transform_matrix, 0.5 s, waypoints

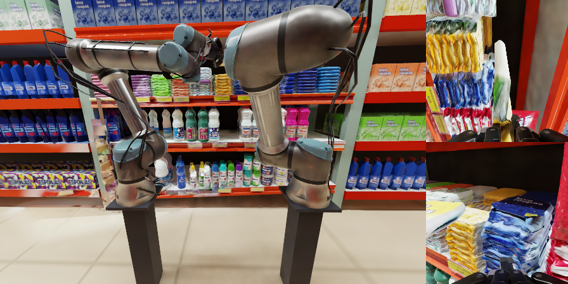R 435 -209 153, 81 48 -34, 51 -86 0, 0. L 325 -25 184, 86 -51 0, 0 0 100, 14. Camera -564 2 -49, 97 4 -25, 4 -100 -2
right matrix: 0.291 0.508 0.810 0.435 0.175 -0.861 0.478 -0.209 0.941 0.003 -0.339 0.153; gripper: 0.000
left matrix: 0.508 -0.004 0.862 0.325 0.862 -0.003 -0.508 -0.025 0.005 1.000 0.002 0.184; gripper: 0.014

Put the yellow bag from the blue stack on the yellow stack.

right matrix: 0.294 0.493 0.819 0.431 0.169 -0.870 0.463 -0.214 0.941 0.003 -0.339 0.152
left matrix: 0.521 -0.003 0.854 0.325 0.853 -0.003 -0.521 -0.008 0.004 1.000 0.002 0.186; gripper: 0.000
